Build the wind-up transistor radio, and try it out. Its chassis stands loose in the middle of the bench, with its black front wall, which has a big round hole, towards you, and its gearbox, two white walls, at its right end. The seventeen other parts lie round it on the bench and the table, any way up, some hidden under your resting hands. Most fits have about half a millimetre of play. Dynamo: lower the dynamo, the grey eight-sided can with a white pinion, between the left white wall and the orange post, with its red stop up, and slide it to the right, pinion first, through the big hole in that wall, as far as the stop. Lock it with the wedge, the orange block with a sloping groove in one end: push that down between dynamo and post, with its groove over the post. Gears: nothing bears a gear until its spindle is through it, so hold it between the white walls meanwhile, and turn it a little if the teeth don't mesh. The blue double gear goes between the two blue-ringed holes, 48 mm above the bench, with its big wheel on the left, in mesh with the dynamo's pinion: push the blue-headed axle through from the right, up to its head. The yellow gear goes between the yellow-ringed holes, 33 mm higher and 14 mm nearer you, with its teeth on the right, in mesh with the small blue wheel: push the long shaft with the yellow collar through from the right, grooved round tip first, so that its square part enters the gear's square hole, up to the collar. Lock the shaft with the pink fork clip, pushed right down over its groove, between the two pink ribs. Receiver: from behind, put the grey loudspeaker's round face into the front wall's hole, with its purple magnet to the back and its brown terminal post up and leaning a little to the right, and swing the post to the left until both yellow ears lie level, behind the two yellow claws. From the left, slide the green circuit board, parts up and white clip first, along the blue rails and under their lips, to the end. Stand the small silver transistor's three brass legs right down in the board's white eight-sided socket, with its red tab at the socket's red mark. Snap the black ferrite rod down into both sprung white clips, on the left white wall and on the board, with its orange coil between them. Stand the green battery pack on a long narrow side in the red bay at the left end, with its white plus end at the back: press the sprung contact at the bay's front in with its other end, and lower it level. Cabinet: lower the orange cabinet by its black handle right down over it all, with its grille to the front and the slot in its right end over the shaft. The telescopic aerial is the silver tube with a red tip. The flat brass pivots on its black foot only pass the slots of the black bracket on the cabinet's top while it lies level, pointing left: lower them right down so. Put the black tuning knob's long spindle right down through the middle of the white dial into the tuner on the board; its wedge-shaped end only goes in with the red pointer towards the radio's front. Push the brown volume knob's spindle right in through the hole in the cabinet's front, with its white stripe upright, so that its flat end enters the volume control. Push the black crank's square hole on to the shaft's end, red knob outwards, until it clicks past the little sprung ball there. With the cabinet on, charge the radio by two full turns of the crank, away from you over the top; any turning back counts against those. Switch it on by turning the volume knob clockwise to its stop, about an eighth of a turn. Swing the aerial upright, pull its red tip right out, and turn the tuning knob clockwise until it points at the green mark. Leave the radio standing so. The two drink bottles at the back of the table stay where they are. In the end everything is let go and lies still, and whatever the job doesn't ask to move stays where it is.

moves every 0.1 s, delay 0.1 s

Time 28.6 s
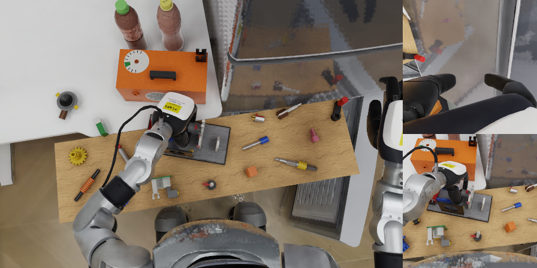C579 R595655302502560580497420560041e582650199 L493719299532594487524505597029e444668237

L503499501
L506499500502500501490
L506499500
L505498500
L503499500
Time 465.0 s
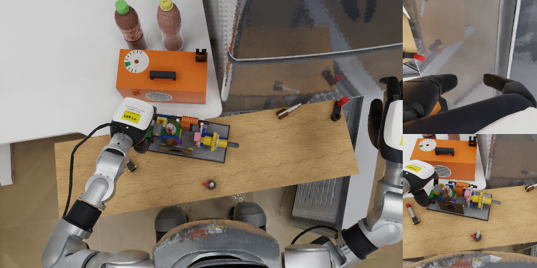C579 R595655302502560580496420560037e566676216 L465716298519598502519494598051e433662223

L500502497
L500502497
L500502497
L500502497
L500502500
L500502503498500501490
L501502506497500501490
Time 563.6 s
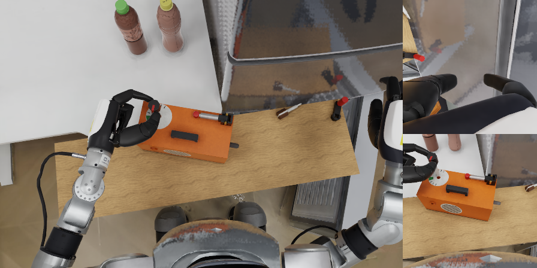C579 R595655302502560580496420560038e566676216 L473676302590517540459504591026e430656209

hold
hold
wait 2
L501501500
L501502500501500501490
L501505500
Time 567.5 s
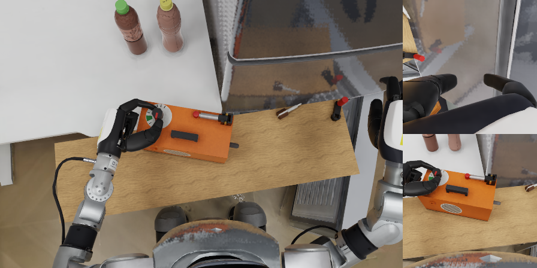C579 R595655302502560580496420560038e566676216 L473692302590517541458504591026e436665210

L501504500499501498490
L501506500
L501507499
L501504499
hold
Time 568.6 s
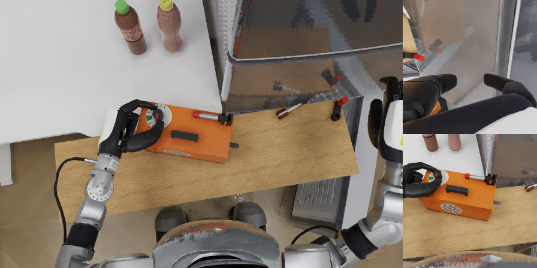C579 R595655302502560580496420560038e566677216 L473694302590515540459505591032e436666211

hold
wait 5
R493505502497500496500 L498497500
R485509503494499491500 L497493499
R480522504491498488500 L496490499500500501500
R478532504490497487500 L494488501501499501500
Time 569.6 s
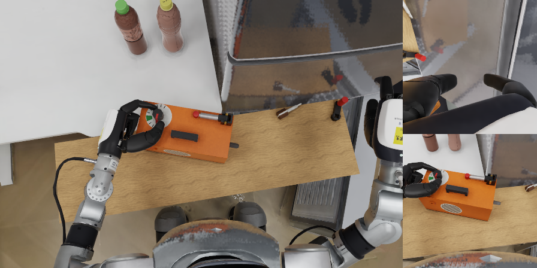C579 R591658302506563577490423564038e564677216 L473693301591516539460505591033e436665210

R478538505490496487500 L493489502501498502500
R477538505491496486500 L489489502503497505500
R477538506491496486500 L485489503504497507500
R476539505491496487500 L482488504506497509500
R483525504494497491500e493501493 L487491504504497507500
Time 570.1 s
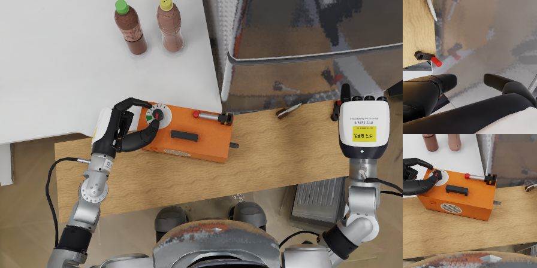C579 R583674304515571569473436572038e558680213 L469689302589520542457499590033e434662209

R483525504494497491505e493501492 L486491503505497509500
R481526505494496490505 L483489504507496511500
R477534506493496488500 L477489505508496514500
R483523504495497491500 L484491504506497510500
R484522504496497492500e498499492 L480488504507496512500
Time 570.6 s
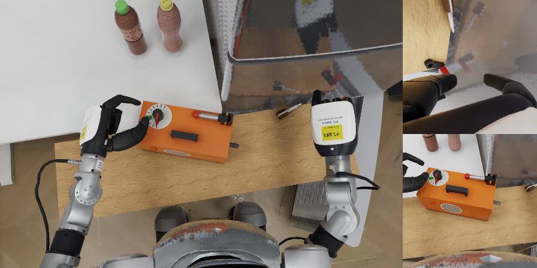C579 R576687304523575562462448576038e555680210 L463686303583530547455487588033e432658208

R483523504495497491500e502497491 L474485504509494516500
R482524505495497491500 L467481505510493521500
R483521505496498493500 L466479505510493522500
R486518504497498493500 L464478505510492522500
R486517503497498494500 L463477504511492522500
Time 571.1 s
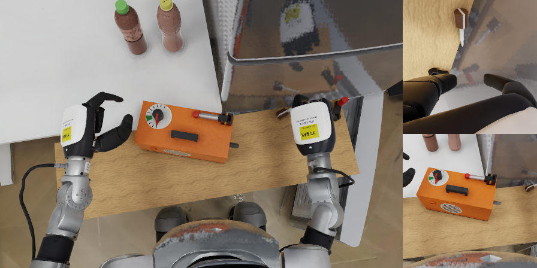C579 R570696305529576558453458578038e557679208 L452681303570544556455467583033e430653205

R487517503497498494500 L463475503510492523500
R487518503497499494500 L463474502510491523500
R489518502497499494500 L463472502510491523500
R489518502496500494500 L462470501510491523500
R490516502497500495500 L462469500510491524500
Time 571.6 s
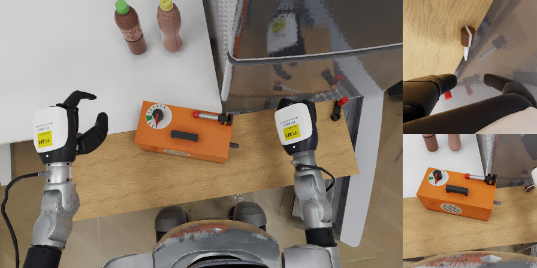C579 R565704306535576555447468579038e565675208 L438673302548557567461446574033e428646201

R490515503497499494500 L463467499509491524500
R491515502498499495500 L464466498509491525500
R492515503498499494500 L464464497509491525500
R493514502498500495500 L466465496509491524500
R494512502498500495500 L470467495508491521500
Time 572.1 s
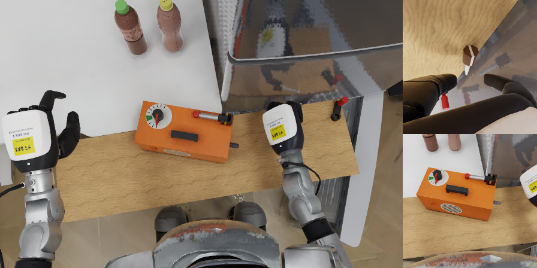C579 R561712307539576552443476579038e570673213 L425663299521562575473430566033e429641197

R495508502499500496500 L475472496507492518500
R497506503499500496500 L478477496506493515500
R498505503500500496500 L479481495505494514500
R498503503500500496500 L480485495504494512500
R499502503500500496500e506496511 L483486496504495511500
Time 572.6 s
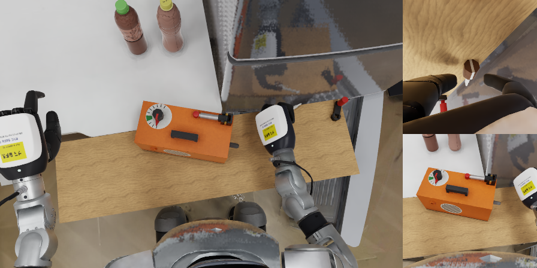C579 R559717307542576549442481579038e571673217 L419657297504561579483422561033e430639195

R499500503e506496511 L485488497503495509500
R501502503 L488491497503496507500
R501503504501500498500 L490492498502497505500
R502502506502500497500 L492494499502498503500
R500500507502499498500e503497512 L492495499501498503500
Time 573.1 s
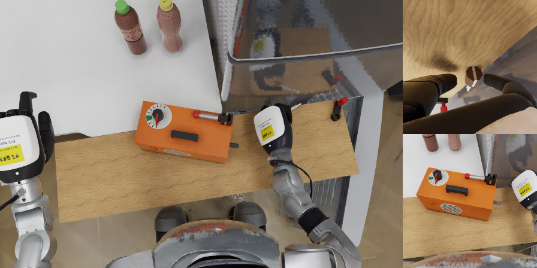C579 R559720307544576547442485580038e572672221 L417655296499560580486420559033e430639194

R500498506502499498500e504497511 L493494499501498503500
R500497504 L492495499501498503500
R500497502 L493495499501498502500
R501494504 L495497499
R501493504503500499500 L497498500
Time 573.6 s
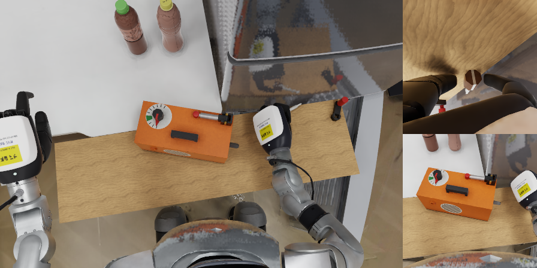C579 R559721307544576547441485579038e573671223 L415654296497559581487420558033e430639194

R500493504503500499500
R500494504503500499500
R500495504
R501496503
R501497502
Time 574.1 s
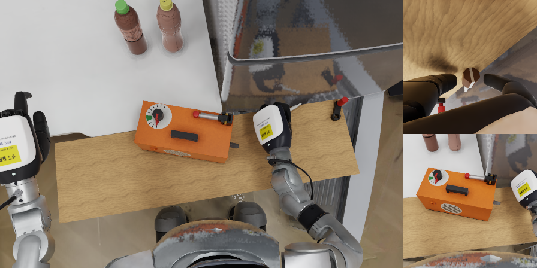C579 R559720308545575549441484579039e573672223 L415654296496559581487420558033e430639194

hold
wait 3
R501502501
R503504503
R505506503
R507507503e503496510
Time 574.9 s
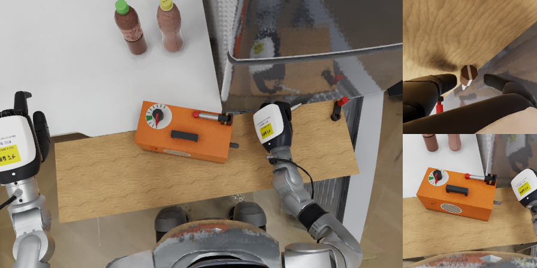C579 R560719310545574551440483578039e573671224 L415654296496559581487420558033e430639194

R505507501e504496509
R502507497
R500508495
R501505497
R502505497
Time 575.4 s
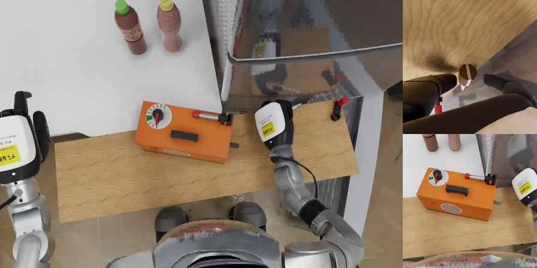C579 R561720310545574551440482578039e573671226 L415654296496559581487420558033e430639194

R502505497
R501503498
R501502499
hold
hold
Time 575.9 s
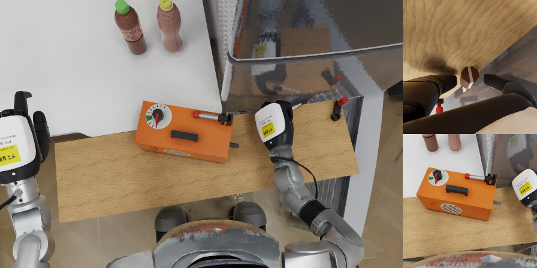C579 R561721310545575550441483579039e573671226 L415654296496559581487420558033e430639194

R501502499499501499484
R501503499499501499484
R501503500500500499491
R499502501
R499502501500499500475e502497506
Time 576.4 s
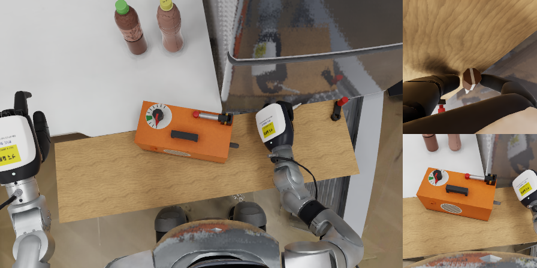C579 R562722310546574549441484579028e573671226 L415654296496559581487420558033e430639194

R499502500499500500475e502497506
R498502499499500500482
R499501499500500500482
R498501499500500500482
hold
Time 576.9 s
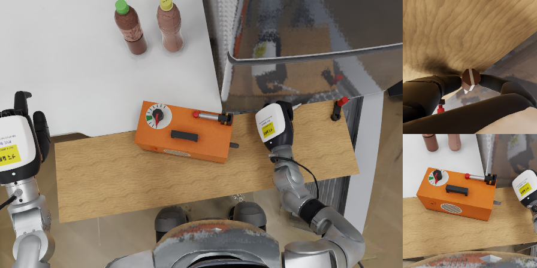C579 R561722310546574549441484579023e573670228 L415654296496559581487420558033e430639194

hold
hold
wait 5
R500499499
R500497497
R500494495
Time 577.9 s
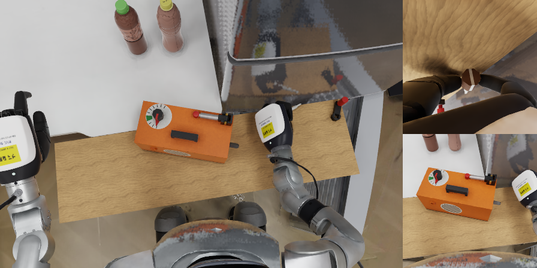C579 R561722309546574549441484579023e574670227 L415654296496559581487420558033e430639194

R500491494
R497487493502494498490e513486499
R493484493504488497490e517482499
R490487490504483497490
R486491489504481498490
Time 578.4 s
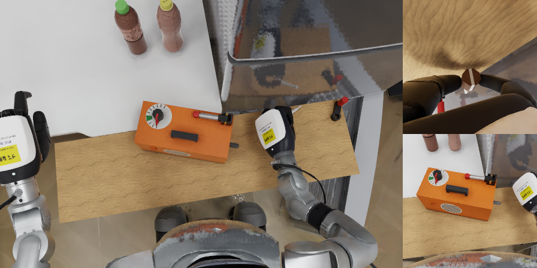C579 R560719305543572555431486571023e578665226 L415654296496559581487420558033e430639194

R484493488504480498490
R483494486503480498490
R483495483502479499490
R482496480501478499490
R481498476500478500490
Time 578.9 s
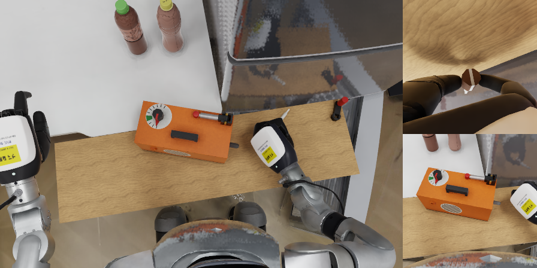C579 R553717298525569568412487546023e583659223 L415654296496559581487420558033e430639194

R482499473499479500490
R482500469498479501490e508483501
R482500467497479501490e507483503
R489501476497487501490
R494501478497491502490
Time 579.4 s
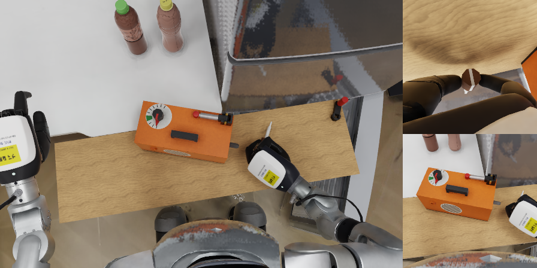C579 R545717285503571570402488517023e586653223 L415654296496559581487420558033e430639194

R494499480498491502490
R495500479498490502490
R497500483498492501490
R499502485498494501490
R501504487497496500490
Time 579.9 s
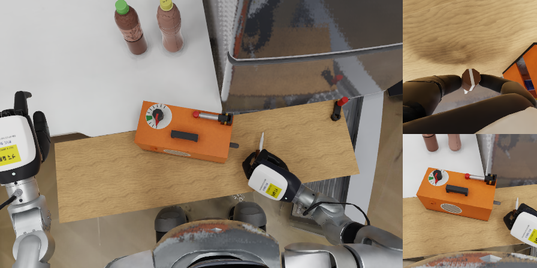C579 R542716278492572569401485504023e587651222 L415654296496559581487420558033e430639194

R501506488497497500490
R502506489497497500490
R502505489498497500490
R501505489498497501490
R501505489498497500490e500499504
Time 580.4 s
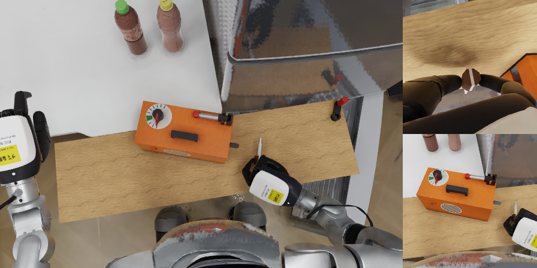C579 R541718274487573567401485498023e587651222 L415654296496559581487420558033e430639194

R502504493e500499505
R503503494
R506503497
R505502498
R506501499
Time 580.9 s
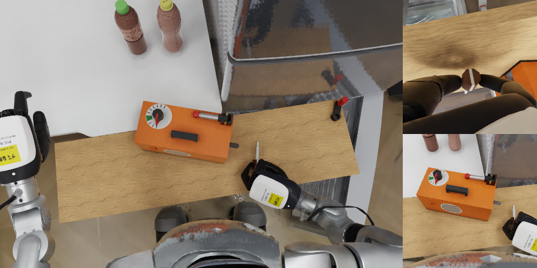C579 R540719273485574566401485495023e587651223 L415654296496559581487420558034e430639194

R506501499
R504501499
R502501499
hold
hold
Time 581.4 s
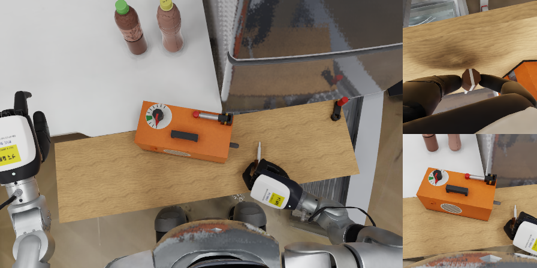C579 R541719273486574566401485496023e587651223 L415654296496559581487420558034e430639194

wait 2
R500503500
R500506500500501501490
R499508500
R499506500
R499504501
R499503501
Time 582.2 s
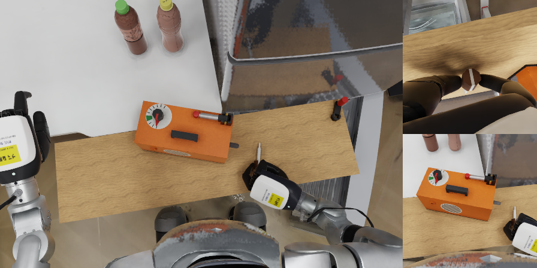C579 R541721272487574565401484497023e586653223 L415654296496559581487420558034e430639194

R499504501
R499504501
R499503501
R499502501
R500500500
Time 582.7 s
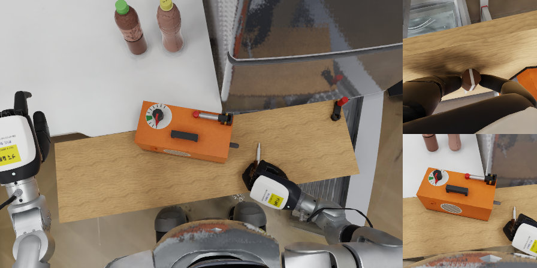C579 R541722273486574566401484497023e585654223 L415654296496559581487420558034e430639194

hold
hold
hold
hold
R500499500500500500528
R500497501501500500528
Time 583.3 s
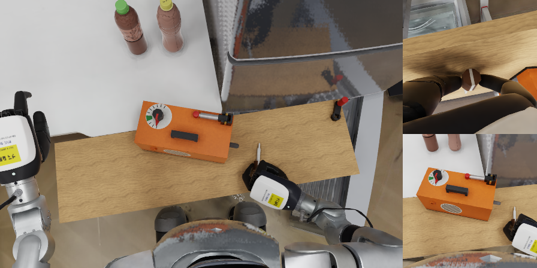C579 R541722272486574566401484497023e585654223 L415654296496559581487420558034e430639194

R500497501501500500519
R502500501500500499507
R502500501500500499505
R502500500500500499505
R501500501500500499505
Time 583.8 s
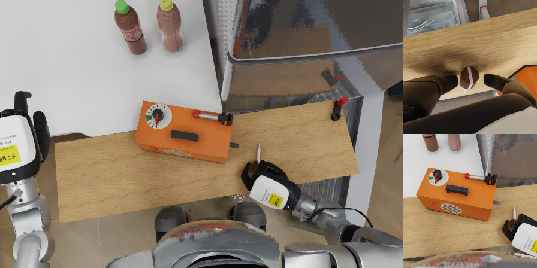C579 R541721272486574566401483497038e586654223 L415654296496559581487420558034e430639194

hold
hold
hold
hold
R501496499 L504492500498501498500
R502492499 L508485501496503496500
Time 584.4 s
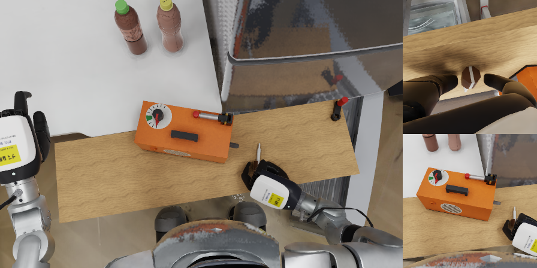C579 R542721273487574566401484498038e586653223 L415654296496560580487420559034e430638194

R505486500501501502500 L519495505496506493505
R506482501501503505500 L527510508496509492505
R508479503501505507500 L530526508494509491500
R506484504501504505500 L520523504495506494500
R509482506501506507500 L521521504496506495505
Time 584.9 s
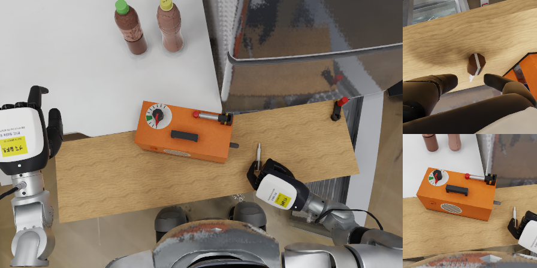C579 R545715273486574566402481501038e587648222 L424657299511565575485426566034e429637196

R513479508502509509500 L525521506496507495505
R519474511502512511500 L532525508495509494505
R513480510502508508500 L522520504496506496500
R514480510502508508500 L522519503496506496506
R515479509502509509500 L527518504496508496506
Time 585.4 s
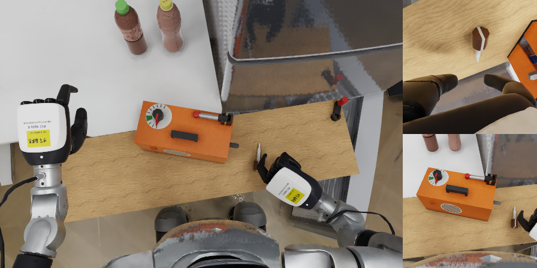C579 R550707276486571569405470512038e588644221 L434665302522568570487431571037e427638201

R520476511502512510500 L535520507496510496505
R513482509502508508500 L524517503496507497500
R513482509502508508500 L525517501496507497505
R515480509501509509500 L530515502496509497505
R520476511501512510500 L539516504496511497500
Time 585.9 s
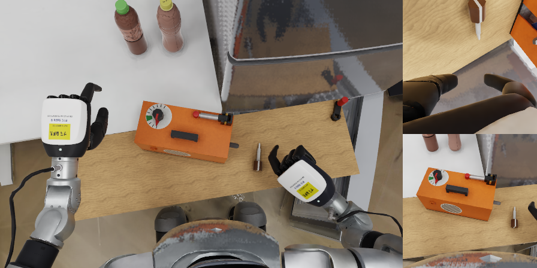C579 R557700280487569571412458525038e589640220 L447670305534568565492434574038e426640207

R514482509502508508500 L528515501496508499500
R514481509502508508500 L529516498496509500505
R517479510502510509500 L534513499497511501505
R521475511502512510500 L541512500497513500505
R521473513503513512500 L543514497497513501505
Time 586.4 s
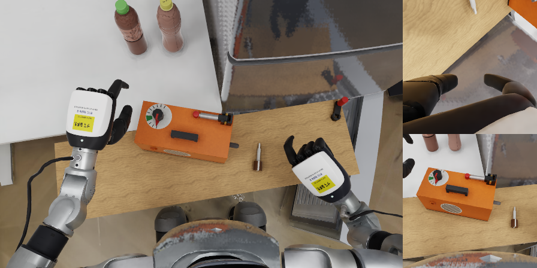C579 R564691284489568573423448537038e589635221 L461674307545569556502436577039e426644213

R523471513503513512500 L544514496497514501505
R521474512503512511500 L540511495498513502505
R521474512503512511500 L541509494498513503500
R521474512503512511500 L542508493498514503500
R522473512502512510500 L543506493499514503500
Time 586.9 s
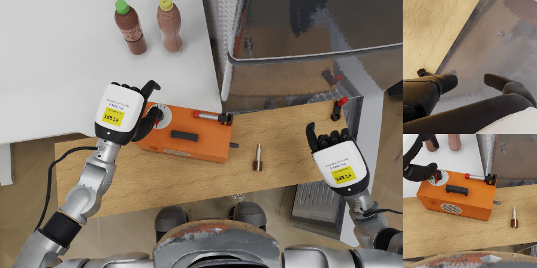C579 R572681288492565576440436548038e588628222 L478678307553572546516439578041e427650219

R521474512502512510500 L544506490500515503500
R521475511503511510500 L544506489500515504500
R520476511503511510500 L543505488500515504500
R521474512503512510500 L543505486500516505500
R523471513503513511500 L543505484501516506500
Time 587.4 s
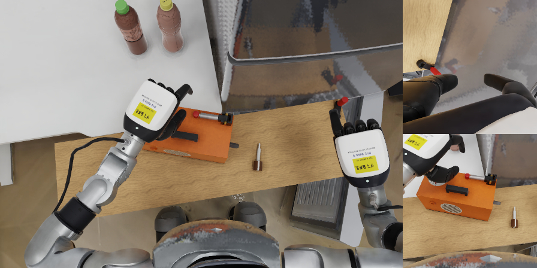C579 R580672293495564577459429557038e586620224 L495679305558574534534440573041e430655227

R522472512504512510500 L540504485501516506500
R524472512504513511500 L540504483502516506500
R525471513504513511500 L542504480502517507500
R524473512503512510500 L538504481502515506500
R524477512503513510500e496491492 L537504479503516507500
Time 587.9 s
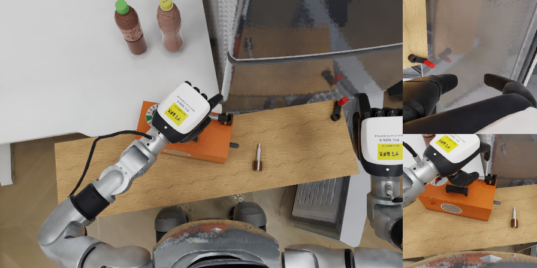C579 R588661298498562578482423561038e583613225 L511681299557579523553443562041e434658234

R525479513503513510500e498495490 L537504477504517508500
R524487508501512508500 L532503480504515507500
R519498501499508504500 L532505477505516508500
R512495501501504500500 L533506474505517510500
R508494502502502498500 L526504479505514508500
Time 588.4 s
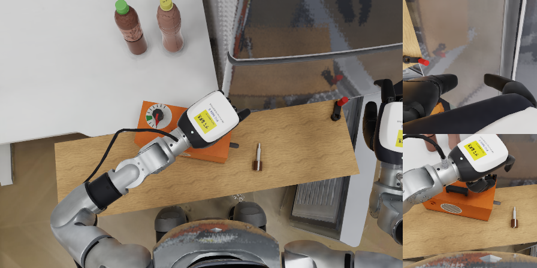C579 R593657301500562579498421562038e582611222 L524683292552584516571447546041e439659242

R507493502502501498500 L524506477505514509500
R507493502502501498500 L525508476507515510500
R507493502502501498500e502503494 L528509472509519513500
R505494502502501498500e502503493 L526512470509519514500
R504500499 L521515472509518514500
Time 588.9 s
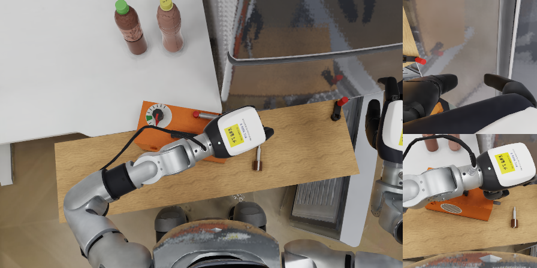C579 R594654302501559581499419559038e582611222 L534687284540590514587457525041e445658249

R501505498 L519517473510518514500
L515519476511517514500
R498497502 L513521476512517515500
R499498501 L509524479513516515500
L508526481513516515500
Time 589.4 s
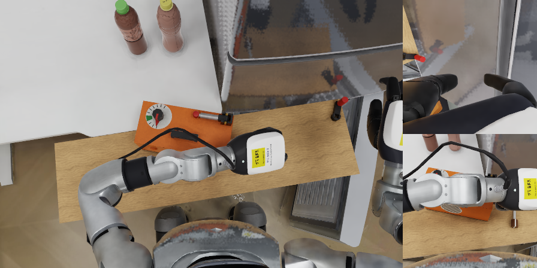C579 R595656302502560580498420560038e583612221 L540695276524595520597475499041e452657255

L505530485513515515500
L503532487514514514500
L501534491511511511500
Re502503495 L501531493508508507500
Re502503494 L502526495504505503500
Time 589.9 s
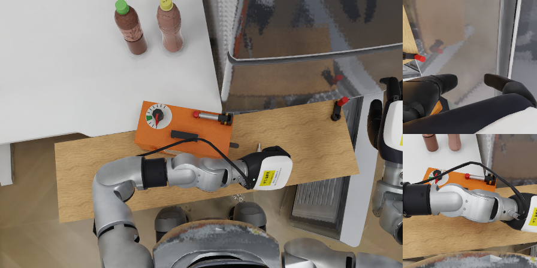C579 R595655302502559580498420559038e583612221 L541709272510594531598495482041e458658257

R501504498 L502520495503504502500
R501506497 L504515496502503500500
L505511495502503499500
R498497502 L505509495501503499500
R499498501 L505507495
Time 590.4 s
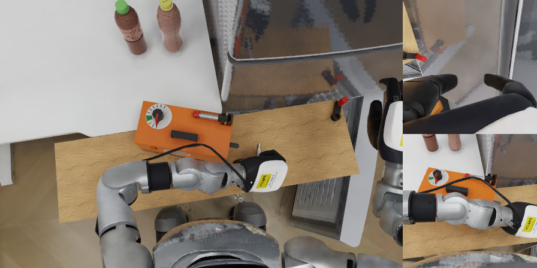C579 R595656302502560580498420560038e583613220 L540717272509594533598498480041e459661256

L505506495
L505506494
L506505494
L506503494
L506500494
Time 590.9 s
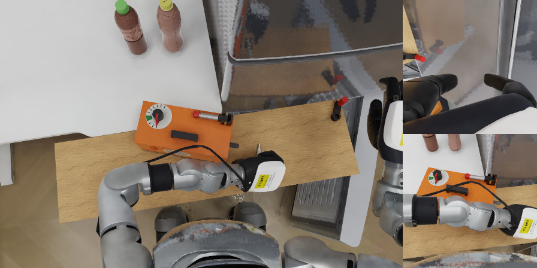C579 R595656302502560580498420560038e583613219 L540720273509594533598498480041e460662255

L506498493
L506497493
L506497493
L506497493
L505497494
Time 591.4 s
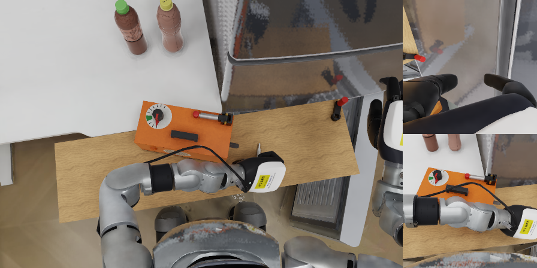C579 R595656302502560580498420560039e583613219 L540721272509594533598498479041e460663255

L503497496
L502498498
hold
hold
hold
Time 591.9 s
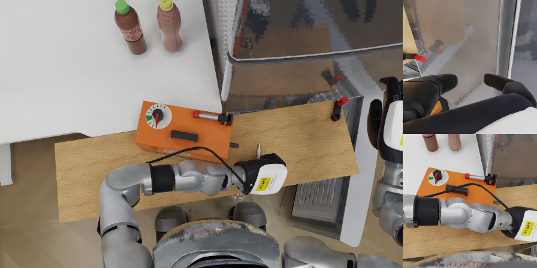C579 R595656302502560580498420560039e583613219 L541720271510594533597497477041e461663255

L500503500
L500506501
L500507502
L499507502
L498507501
L499507500
L499507500
